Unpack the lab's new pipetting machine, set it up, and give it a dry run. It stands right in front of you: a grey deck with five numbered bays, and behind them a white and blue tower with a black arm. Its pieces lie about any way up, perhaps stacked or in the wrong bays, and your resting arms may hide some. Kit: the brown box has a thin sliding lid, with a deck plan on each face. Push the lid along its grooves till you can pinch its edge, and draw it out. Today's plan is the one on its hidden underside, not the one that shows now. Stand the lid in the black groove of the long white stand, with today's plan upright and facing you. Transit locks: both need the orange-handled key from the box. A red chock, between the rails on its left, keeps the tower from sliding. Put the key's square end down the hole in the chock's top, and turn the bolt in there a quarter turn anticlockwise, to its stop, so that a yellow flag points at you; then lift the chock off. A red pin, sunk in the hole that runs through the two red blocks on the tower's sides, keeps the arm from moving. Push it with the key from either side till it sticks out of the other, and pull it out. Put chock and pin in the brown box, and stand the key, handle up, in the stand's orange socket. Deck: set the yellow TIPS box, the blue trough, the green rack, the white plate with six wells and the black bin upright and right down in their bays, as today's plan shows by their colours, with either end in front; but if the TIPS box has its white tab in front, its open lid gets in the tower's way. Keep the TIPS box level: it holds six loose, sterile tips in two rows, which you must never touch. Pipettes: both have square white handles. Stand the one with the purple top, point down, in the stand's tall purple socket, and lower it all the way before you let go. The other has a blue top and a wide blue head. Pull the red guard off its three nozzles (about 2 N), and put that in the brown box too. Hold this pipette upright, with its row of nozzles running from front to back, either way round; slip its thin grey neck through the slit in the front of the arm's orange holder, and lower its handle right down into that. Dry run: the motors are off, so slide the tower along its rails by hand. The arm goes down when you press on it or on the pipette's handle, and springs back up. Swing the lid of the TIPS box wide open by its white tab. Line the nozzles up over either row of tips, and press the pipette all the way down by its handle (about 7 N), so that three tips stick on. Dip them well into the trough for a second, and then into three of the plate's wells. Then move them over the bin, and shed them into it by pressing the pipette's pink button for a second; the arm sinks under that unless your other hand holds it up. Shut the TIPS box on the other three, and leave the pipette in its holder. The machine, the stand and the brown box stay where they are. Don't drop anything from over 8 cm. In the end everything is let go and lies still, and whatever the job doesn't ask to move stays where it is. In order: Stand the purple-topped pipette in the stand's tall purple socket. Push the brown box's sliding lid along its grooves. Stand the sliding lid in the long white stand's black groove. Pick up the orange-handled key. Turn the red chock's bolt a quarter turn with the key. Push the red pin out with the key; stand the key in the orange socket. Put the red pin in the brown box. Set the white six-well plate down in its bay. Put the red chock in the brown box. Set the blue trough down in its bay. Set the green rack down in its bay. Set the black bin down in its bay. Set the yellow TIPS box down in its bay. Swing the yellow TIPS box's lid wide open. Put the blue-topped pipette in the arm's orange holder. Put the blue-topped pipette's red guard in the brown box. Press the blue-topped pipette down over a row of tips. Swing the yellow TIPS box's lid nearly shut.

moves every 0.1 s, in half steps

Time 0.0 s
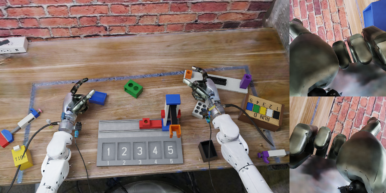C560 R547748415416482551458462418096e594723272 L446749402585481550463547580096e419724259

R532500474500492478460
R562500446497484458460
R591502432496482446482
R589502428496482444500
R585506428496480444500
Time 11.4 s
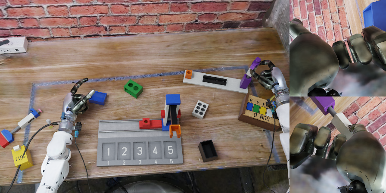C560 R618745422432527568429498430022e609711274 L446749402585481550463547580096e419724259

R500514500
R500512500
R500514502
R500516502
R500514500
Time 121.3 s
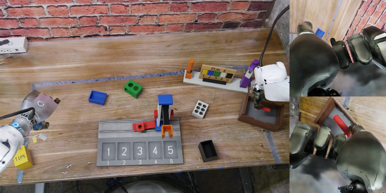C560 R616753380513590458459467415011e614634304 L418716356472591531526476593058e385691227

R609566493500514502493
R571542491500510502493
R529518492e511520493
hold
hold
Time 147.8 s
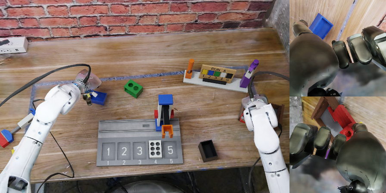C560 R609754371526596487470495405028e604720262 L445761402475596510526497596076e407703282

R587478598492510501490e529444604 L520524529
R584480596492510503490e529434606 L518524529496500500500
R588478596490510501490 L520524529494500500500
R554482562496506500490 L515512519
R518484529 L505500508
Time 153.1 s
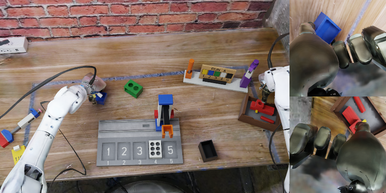C560 R625750390520595475466483408043e612702285 L447777408476597507526500597048e415703290

L500500498500500500492
L498500498500500500492
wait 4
L498482500
L498464500
L516446477502516500490
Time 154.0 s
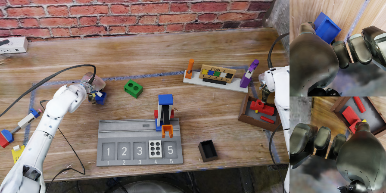C560 R625750390520595475466483408043e612702285 L446775407475597506525501597048e414703289

L529438452502532500490
L537448426502546500490
L538460416502550502490
L538472412502552502490
L542476413500552500490
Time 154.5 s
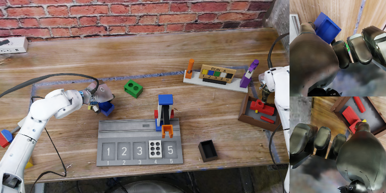C560 R625750390520595475466483408043e612702285 L457763387480597517564500577048e403699282

L542484411500552500490
L544486411502552500490
L544492413502552500490
L546494413500554502490
L546500413500554502490
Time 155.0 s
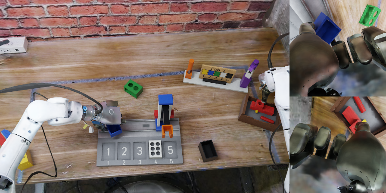C560 R625750390520595475466483408043e612702285 L468762364490597524592500540048e399695281

L548502415502552500490
L548512413500550498490e495480512
L550518413500550498490e497478516
L530528444500534502490
L516530473500516500490
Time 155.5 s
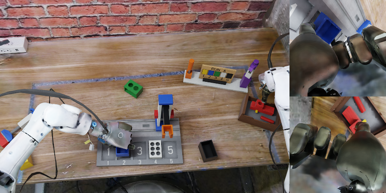C560 R625750390520595475466483408043e612702285 L478767346499596526600500504048e398692283

L506518494
L504506498e500492506
Le500492506
hold
L502496504
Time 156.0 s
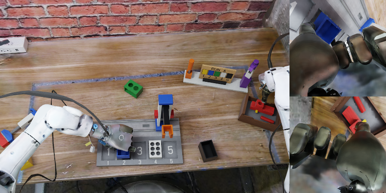C560 R625750390520595475466483408043e612702285 L478769345500597526600499503048e398692283

L502496502
L502498502
hold
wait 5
L500502502
L498506502498500498490
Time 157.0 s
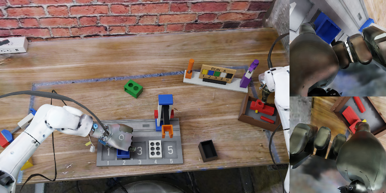C560 R625750390520595475466483408043e612702285 L478769346500596526600499503048e398692284

L498510500
L498514502
L502514500e498490506
L502516498e498488506
L494514500
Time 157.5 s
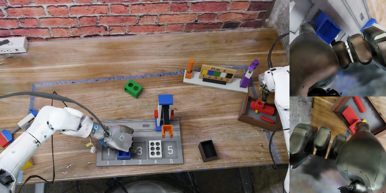C560 R625750390520595475466483408043e612702285 L479772346502597526600498502048e398691284

L494510502
L496508502
L498508500
L500510500
L500510498
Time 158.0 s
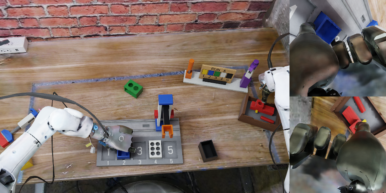C560 R625750390520595475466483408043e612702285 L478774346501597526600498503048e399691285

L500508498
L498508498
L498506500
Le498492502
hold
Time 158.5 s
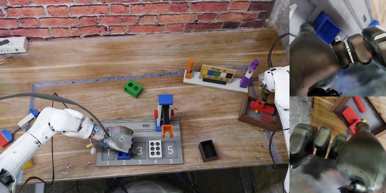C560 R625750390520595475466483408043e612702285 L479775346501597526600498503048e399691285

hold
hold
hold
hold
L498500500500500500534
L498500500500500500534
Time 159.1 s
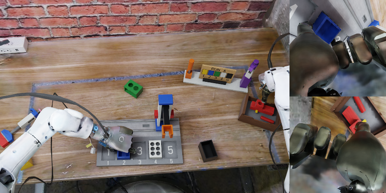C560 R625750390520595475466483408043e612702285 L478775346501597526600498503065e398690285

L500500500500500502520
hold
hold
hold
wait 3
L500478500
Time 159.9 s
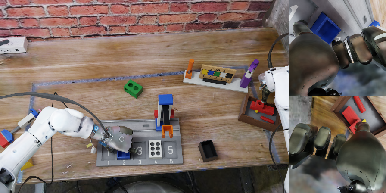C560 R625750390520595475466483408043e612702285 L478774345500597525600499503075e398690285

L500456500
L498440506
L495438508
L495462508
L495486508
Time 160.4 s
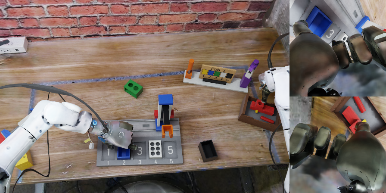C560 R625750390520595475466483408043e612703284 L479764346501597525600499503075e396687285

L496500502
hold
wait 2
R483504485501496510540 L500494522499478492519
R466510472505492518540 L503488542495458482519
R467514462505492520533 L496492552493450479510
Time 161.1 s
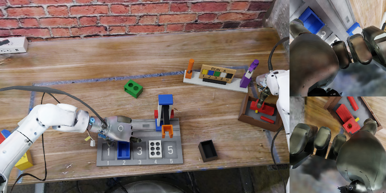C560 R620750387513597478471483406084e614704280 L480761351504597524597490521093e395688282

R467518456502492522516e534496444 L493498548491450481500
R465516457502492522507e538490442 L495500548491450481500
R477516454503492516500 L497500546493452481500
R471518456505492518500 L501500544493452481500
R467520456503492520500 L501500542491450479500
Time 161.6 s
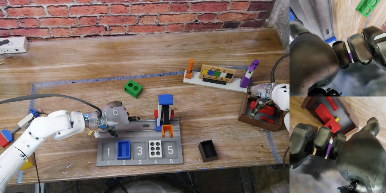C560 R610753378495598483482482403094e619704268 L480759365512597521576477561093e392692273

R463520455502492522500e522492445 L503500540491450479500
R463518457504492522500e524488444 L503504540491452479500
R475520454503492518500 L505504540491452479500
R469522454503490520500 L507506543491452479500
R463520455502492522500 L511506541491452479500
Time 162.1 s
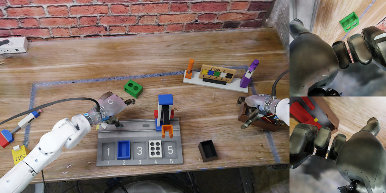C560 R600756369476596486494484402094e621705256 L480758378519596522537472589094e395700267

R463518457502492522500e501508454 L513506541494452478500
R461518457504492522500e499506456 L515504541494452478500
R467520456503492520500 L513506541492452477500
R463522455502492522500 L515506543492452477500
R463520459502492522500 L515508545494452478500
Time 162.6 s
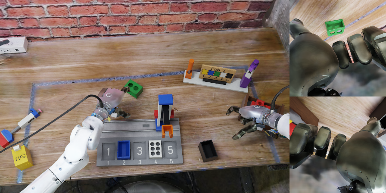C560 R589759359459590487505488401094e620708246 L481759390526593527491475596094e407713267

R463520459502492522500 L515510545494452478500
R463518459504492524500 L513514545492450477500
R463518459504492524500 L515516545492450475500
R463520457502492522500 L517516547492452475500
R463520459502492522500 L513516551492452477500
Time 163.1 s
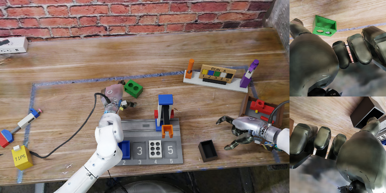C560 R579762350442581487515494401094e617712240 L483763401531589533447487584094e431723272

R461520459502492522500 L510514555493450479500
R461520459502492524500 L512514555493450479500
R459520459502492524500 L512516553492450477500
R478516474501496514500 L508508533495470486500
R493510489 L505500510498490494500
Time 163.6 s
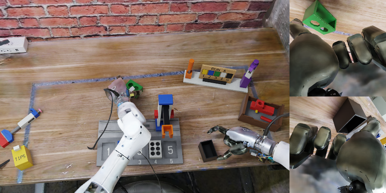C560 R571765343431571485521500402094e613715237 L485765412531586540420500561094e457721281

hold
L498504500
L498504500
L498504498
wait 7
L502510502
L504522504
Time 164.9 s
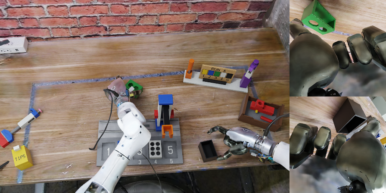C560 R571765342431571485521500402094e613715237 L484766413531586541420500560094e458721281

L508538505
L508544507
L508546507
L506542506
L504522506
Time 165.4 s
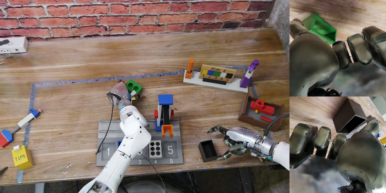C560 R571765342431571485521500402094e613715237 L486776414531586541420500560094e461720282

L502506502
L502496504
L504496502
L502496502
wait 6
L502498502500502500463
L502498502500502500463
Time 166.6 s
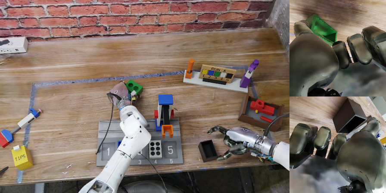C560 R571765342431571485521500402094e613715237 L486777414531586540420501560070e462719282

L500498502502502500486
L502500500502500500493
L502502498500500500493
L502504496498500500493
L500504498
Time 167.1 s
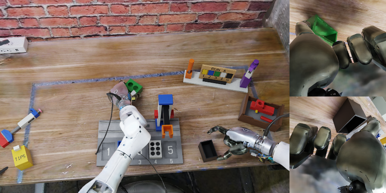C560 R571765342431571485521500402094e613715237 L486776414531586540420500560068e461719282

hold
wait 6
L500482498
L500464500
L502446472502512500490
L504442442502522500490
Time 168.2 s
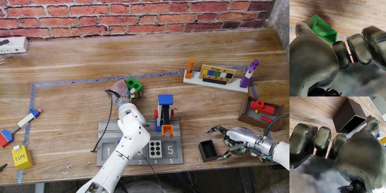C560 R571765342431571485521500402094e613715237 L487768411533586538424501564068e456721280

L500456412502530502490
L503470396500534502490
L502480390500536502490
L504484388500536502490
L504490388500536502490
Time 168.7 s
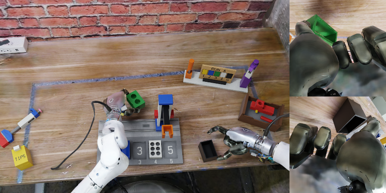C560 R571765342431571485521500402094e613715237 L488761387543586527446500584068e430727263

L504494386500536502490
L498500388500536502490
L496504387498536502490
L494510389498536502490
L495514391500536502490
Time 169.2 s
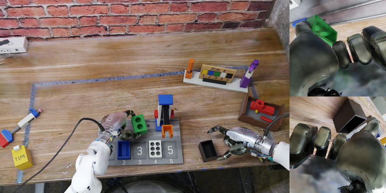C560 R571765342431571485521500402094e613715237 L491760360549586512476500597068e410722245

L495522395500534502490
L495528395500534502490
L493536431500520502490e458460471
L492542467498508502490
L497528488
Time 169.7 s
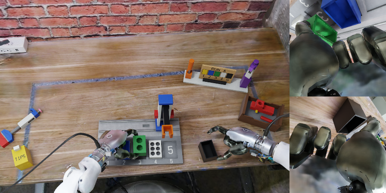C560 R571765342431571485521500402094e613715237 L490766344550587503495500600068e399713236

L498512494
hold
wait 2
L498504498
L496506498
L496512498
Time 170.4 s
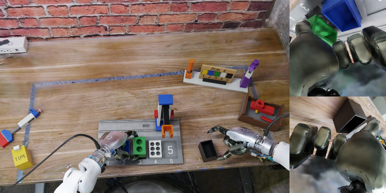C560 R571765342431571485521500402094e613715237 L490769343550587502495500600068e399713235

L498514498
L500512498
L502512496
L502514498
L502512498
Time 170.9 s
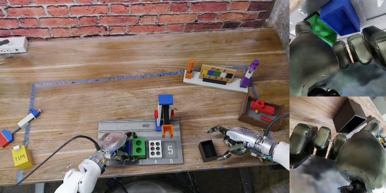C560 R571765342431571485521500402094e613715237 L490772343550587502495501600068e399713235

L502508498
L502506500
L502508500
L502508500
L502508500
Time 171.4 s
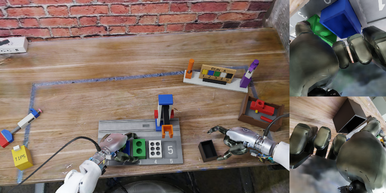C560 R571765342431571485521500402094e613715237 L490773343550587502495500600068e399714235

L500510500
L500508500
L498506500
L498504498
L498504498
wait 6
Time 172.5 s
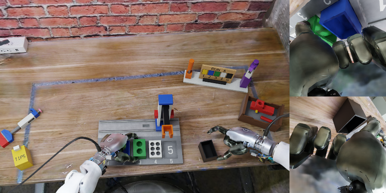C560 R571765342431571485521500402094e613715237 L490774343550587502495500600068e400714235

L498502500500500502531
L498502500500500502531
L502500498500500500519
L504496500
L504496500
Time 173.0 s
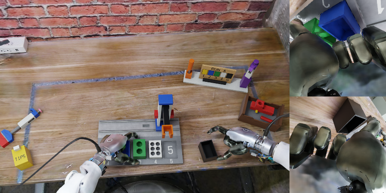C560 R571765342431571485521500402094e613715237 L489775343549587502495501600094e400714235

L504496502
L504496502
L504494502
L504494502
L504470502
L504448502
L504432504
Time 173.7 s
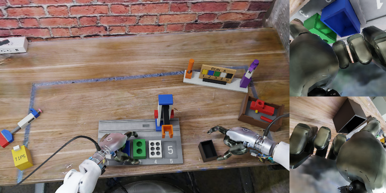C560 R571765342431571485521500402094e613715237 L489772343549587501495501600094e399713235

L504432504
L504454504
L504476504
L502492502
L504492502
L504492502
L504492502
L504492502
L504492502
L504492502
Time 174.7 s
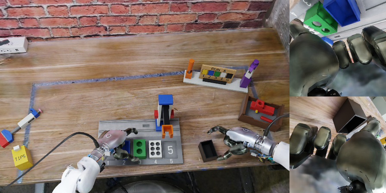C560 R571765342431571485521500402094e613715237 L490764343549587502495501600094e397712235

L502494502
L500496502
L500496502
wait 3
R494512500
R488524497
R484534497
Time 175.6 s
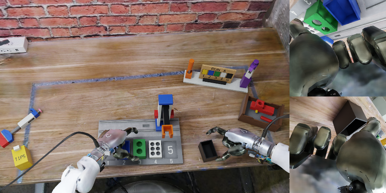C560 R570767342431571485521500402094e613715237 L490763343549587502495500600094e397712235

R482538497
R482536497
R482534497
R488520499
R494506500
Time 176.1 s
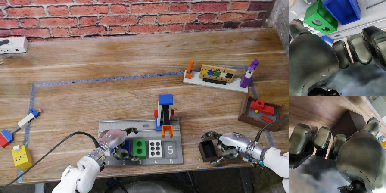C560 R567775341431571485521499402094e610718238 L490763343549587502495500600094e397712235

hold
hold
R500500500500500500463
R500500500500500500463
R500500500500500500486
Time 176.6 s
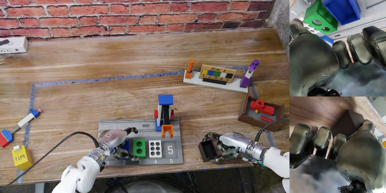C560 R567775342431570485521500402069e610718238 L490763343549587502495500600094e397711235

R500500500500500500493
R500500500500500500493
R500500500500500500493
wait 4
R500482500 L454496501500498502500
R500464500 L406492503498496502500
R492458501 L373494507498494506500
R482464501500502498490 L367500507498494506500
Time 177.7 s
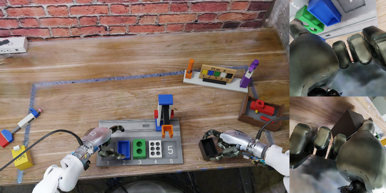C560 R565769342431570485520500402069e610717236 L474760344550587502493501600094e390701232

R466478500500504500490 L369500505498494506500
R454488501502506500490 L367502503498492506500
R446492500500506502490 L368504501498492506500
R444490498500506502490 L368506499498492506500
R446492500500506502490 L368508497496492504500
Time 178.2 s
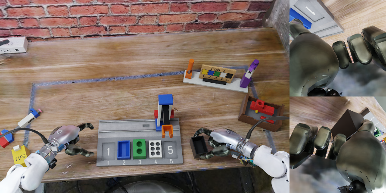C560 R555766343430571489515500401069e606720231 L444758346547588504489501599094e384688225

R444492500500506502490 L368510495496490502500e504496466
R444490500500506502490 L368510495496488502500e506504468
R444488500500506502490 L370508495496486502500
R444490500500506502490 L370508493498486502500
R444490500500506504490 L370510489498486500500
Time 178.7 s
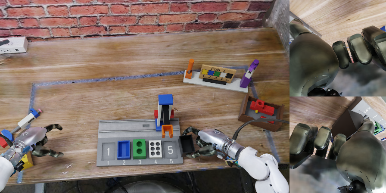C560 R542765344429571493509500400069e600723227 L414758345546588507481503598094e384687220

R444490500500506504490 L371514483498486498500
R444492502500506502490e483508491 L371516481500484500500
R444492500500506502490e482506493 L374520473500482500500
R448494498 L376524469502480498500
R462510497500502502490 L383534458504478496500
